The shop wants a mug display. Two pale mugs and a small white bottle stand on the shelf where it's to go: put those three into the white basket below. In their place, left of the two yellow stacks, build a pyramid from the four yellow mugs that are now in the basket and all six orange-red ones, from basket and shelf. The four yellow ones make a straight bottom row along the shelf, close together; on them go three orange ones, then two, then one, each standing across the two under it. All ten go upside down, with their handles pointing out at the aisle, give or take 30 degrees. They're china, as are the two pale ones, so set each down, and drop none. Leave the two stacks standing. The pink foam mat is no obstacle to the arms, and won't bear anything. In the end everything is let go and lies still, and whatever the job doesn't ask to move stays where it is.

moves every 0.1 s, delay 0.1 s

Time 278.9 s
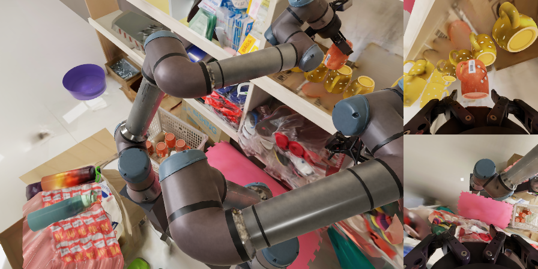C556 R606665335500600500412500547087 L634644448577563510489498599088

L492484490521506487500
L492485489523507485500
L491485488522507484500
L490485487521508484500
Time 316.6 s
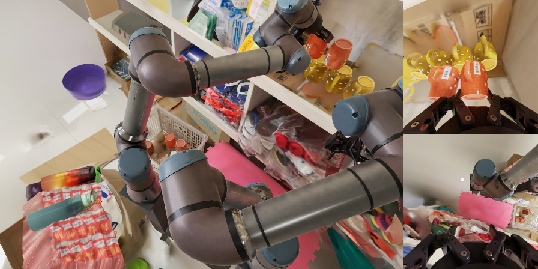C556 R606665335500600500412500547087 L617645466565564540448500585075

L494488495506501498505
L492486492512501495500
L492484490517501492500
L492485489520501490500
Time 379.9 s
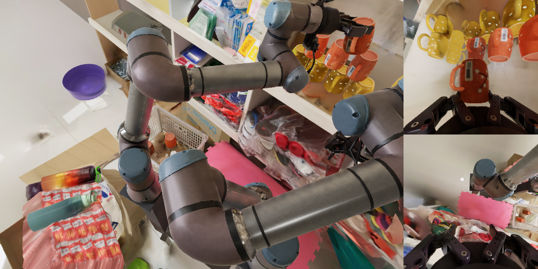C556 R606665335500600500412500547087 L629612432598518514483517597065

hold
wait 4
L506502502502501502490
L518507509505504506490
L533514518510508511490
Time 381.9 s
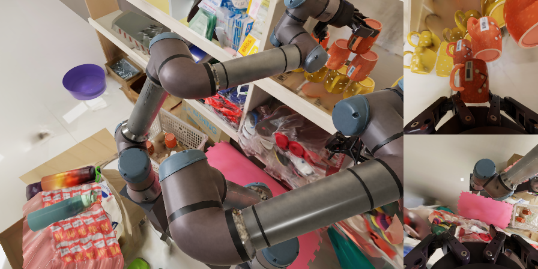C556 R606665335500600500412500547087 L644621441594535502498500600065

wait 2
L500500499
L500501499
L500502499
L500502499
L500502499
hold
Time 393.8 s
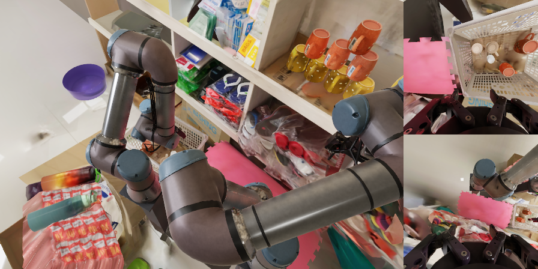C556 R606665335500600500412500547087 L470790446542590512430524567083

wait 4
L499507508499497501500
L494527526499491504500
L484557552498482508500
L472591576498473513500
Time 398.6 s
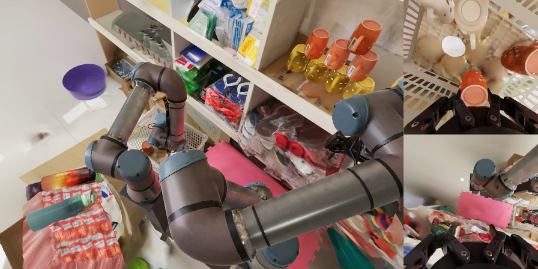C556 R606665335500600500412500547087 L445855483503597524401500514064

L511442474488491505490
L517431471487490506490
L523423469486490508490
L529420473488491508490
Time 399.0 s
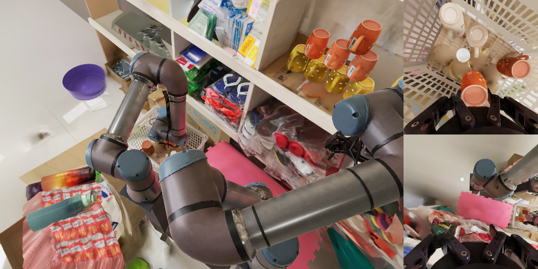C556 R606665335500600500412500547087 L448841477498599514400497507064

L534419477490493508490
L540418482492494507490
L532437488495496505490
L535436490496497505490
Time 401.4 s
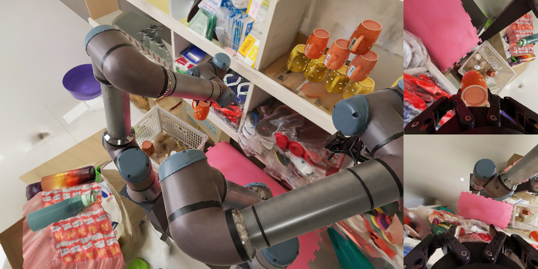C556 R606665335500600500412500547087 L502742461475596509404476487064

L539423483507499502490
L531438486506499502490
L533435484506500501490
L535434482506500501490
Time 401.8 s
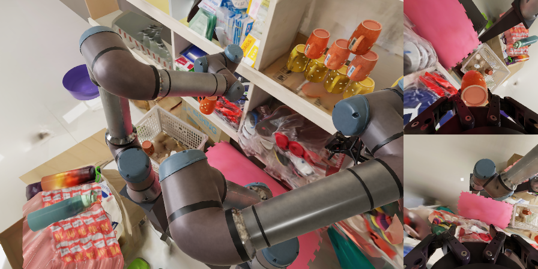C556 R606665335500600500412500547087 L510726458472595513405474485064

L540429479507500501490
L543428477507500501490
L544429476507501500490
L547428475507501499490
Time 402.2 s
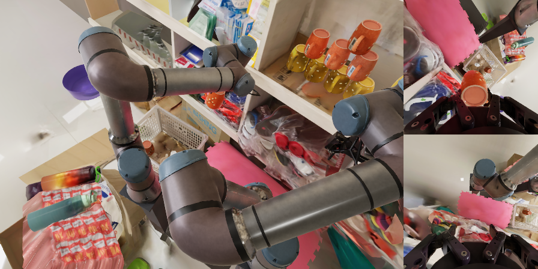C556 R606665335500600500412500547087 L519711453471594518405474484064

L550427473507501499490
L539443479505500499490
L541443478505500498490
L543442477505499497490
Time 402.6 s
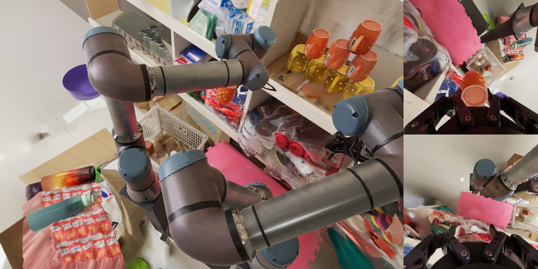C556 R606665335500600500412500547087 L530695447471593523405475483064

L550437475507499496490
L555431473508498494490
L543445479506499495490
L546446481508498495490
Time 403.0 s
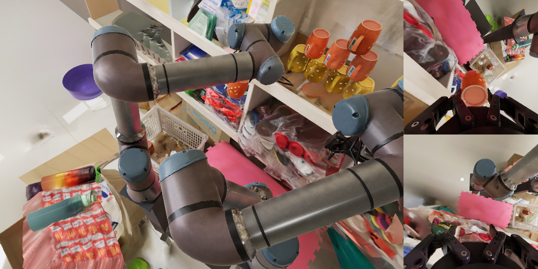C556 R606665335500600500412500547087 L541680442474592528404478481064

L548446483509498495490
L549451487510498495490
L549455490511498495490
L542465495510498496490
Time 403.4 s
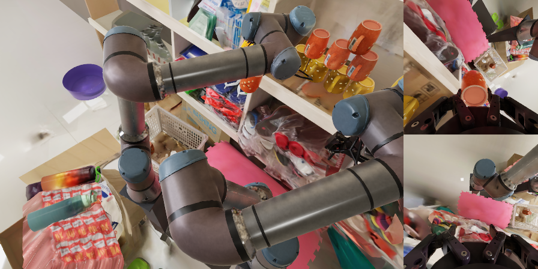C556 R606665335500600500412500547087 L551669438476592533404483479064

L535474498509499496490
L528481500508499497490
L523486501507499498490
L520489502506499498490
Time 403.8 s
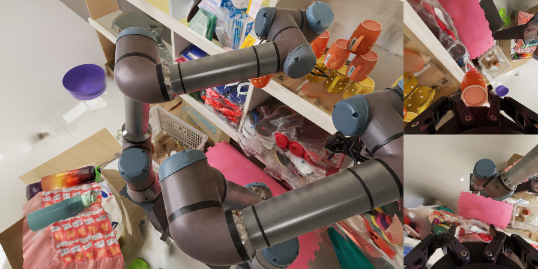C556 R606665335500600500412500547087 L562661437479589540404488476064

L517491502505499499490
L515493502504499499490
L514494502503499499490
L513495502503499499490
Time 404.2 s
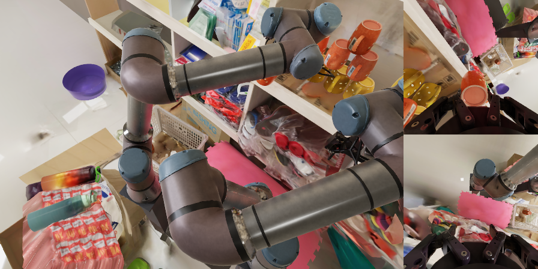C556 R606665335500600500412500547087 L566659438479587544404490475064

L512496502503499499490
L511496502503499499490
L510496502
L509496502
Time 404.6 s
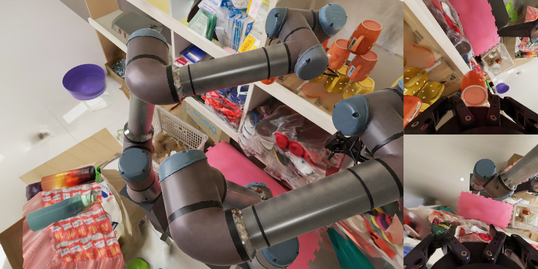C556 R606665335500600500412500547087 L569658438479586546404491474064

L508497502502499499490
L507497501
L507497501
L506497501
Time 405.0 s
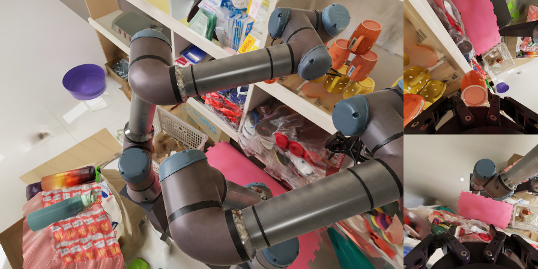C556 R606665335500600500412500547087 L570658439479586547404492473064

L506497501502500499490
L505498501
L505498501
L505498501
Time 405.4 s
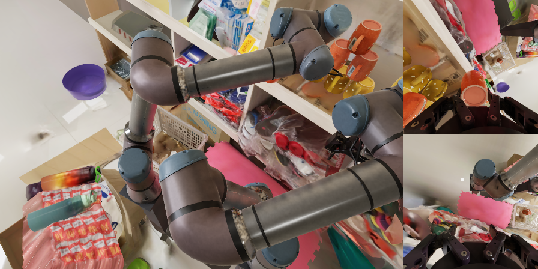C556 R606665335500600500412500547087 L572658439480585548404492473064

L505498501
L505497501501499499490
L505497501
L505497501
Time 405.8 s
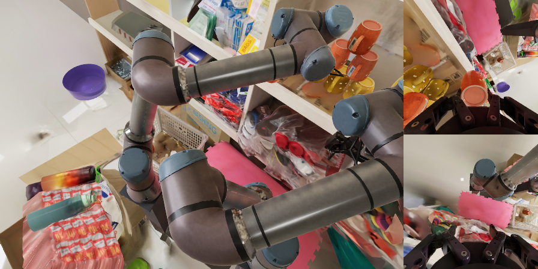C556 R606665335500600500412500547087 L573658439480585548404493473064

L505498501
L505498501501500499490
L504498500
L503498500
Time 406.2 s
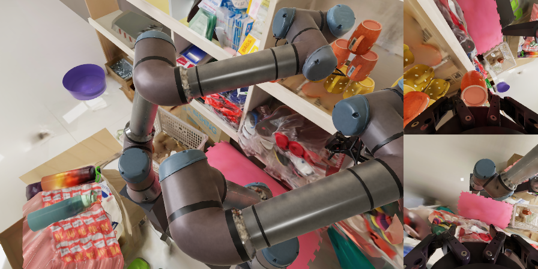C556 R606665335500600500412500547087 L573657439480585549404493472064

L502498500
L502498500
L501498500
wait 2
L509500502502499496490
L527502507504499489490
L543503511506498482490
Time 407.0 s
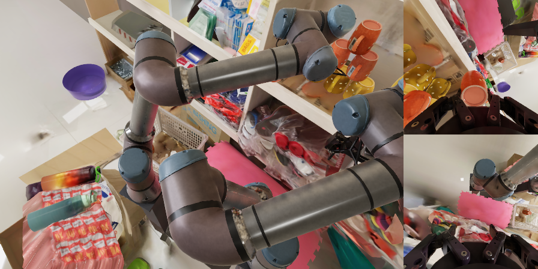C556 R606665335500600500412500547087 L574657439481585549404494472064

L546504512506498481490
L537504509505498485490
L524503506503499490490
L513503503501499495490
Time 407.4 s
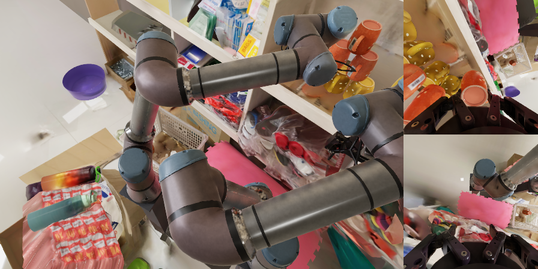C556 R606665335500600500412500547087 L585657442493584554405510471064

L506503502
L502503501
L501502501
hold
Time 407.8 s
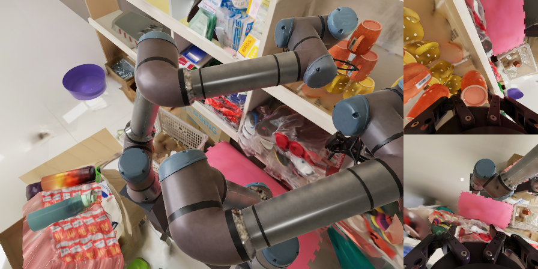C556 R606665335500600500412500547087 L587658443495584554405514470064

hold
hold
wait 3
L502502499498498500490
L508509497493494499490
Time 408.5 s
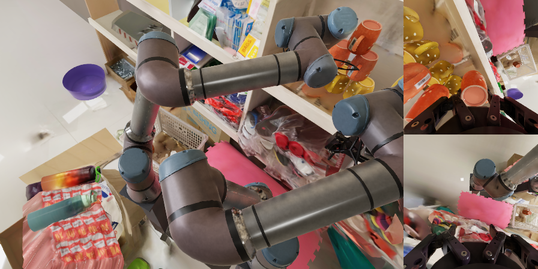C556 R606665335500600500412500547087 L587658443495584554406513470064

L516517495486487499490
L522525492478480499490
L524530491474476499490
L523530490473474499490
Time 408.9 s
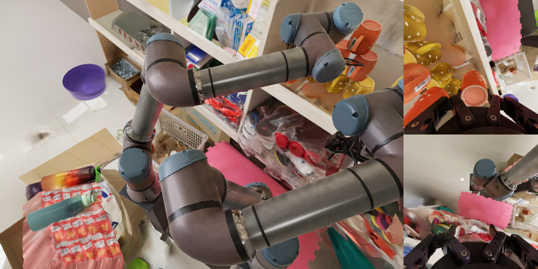C556 R606665335500600500412500547087 L590661442491589544409511460064

L518525491478478500490
L512518493484484500490
L507511496491490500490
L504506498495495500490
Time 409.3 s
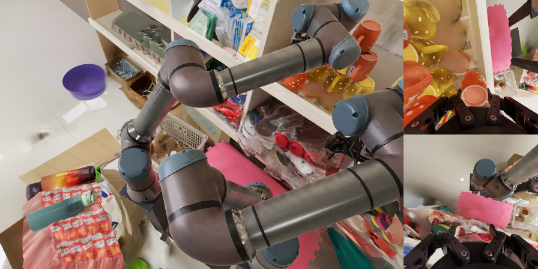C556 R606665335500600500412500547087 L595667440485596524418502443064

L502503499498497500490
hold
hold
hold
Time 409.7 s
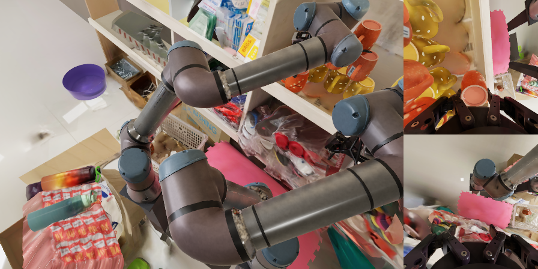C556 R606665335500600500412500547087 L596668439484597521420500440064

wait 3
L500501500
hold
L500502500
hold
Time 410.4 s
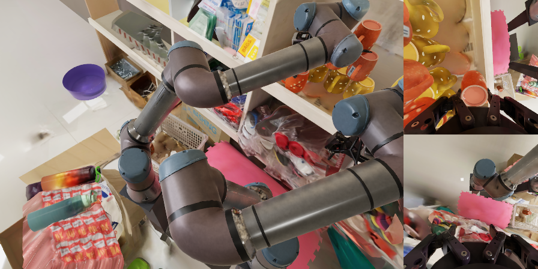C556 R606665335500600500412500547087 L596669439484597521420500440064

L500501500
L500501500
hold
L499500500
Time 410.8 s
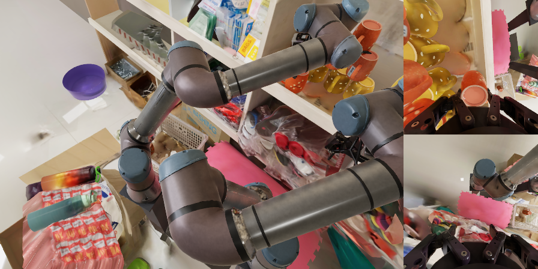C556 R606665335500600500412500547087 L596670440484596521420500440064

L499501500
hold
L500500500
hold
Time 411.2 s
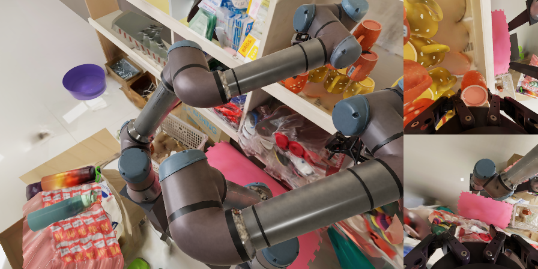C556 R606665335500600500412500547087 L596670440485597521420500440064

L500499500
hold
L500499500500500500524
L501499500500500500524
L501500500500500500524
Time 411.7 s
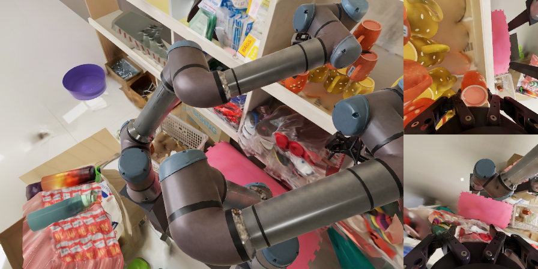C556 R606665335500600500412500547087 L596669440485597521420500440064

L500500500500500500524
L500500500500500500523
L500501500500500500505
hold
